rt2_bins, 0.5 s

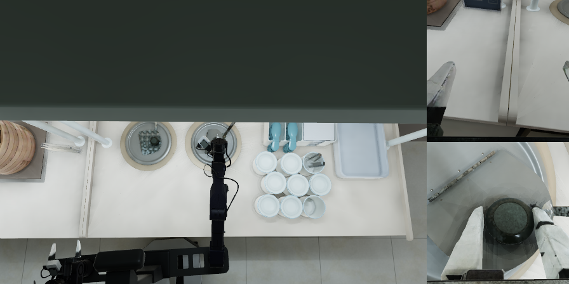R 567 -370 221, 68 4 -73, 56 -67 48, 44. L 130 335 316, 99 3 -16, 3 -100 1, 101. Camera 272 -335 1618, 20 -2 -98, -8 -100 0

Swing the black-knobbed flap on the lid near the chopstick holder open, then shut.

0 131 146 138 59 144 126 159 128 128 128 128 128 128 0
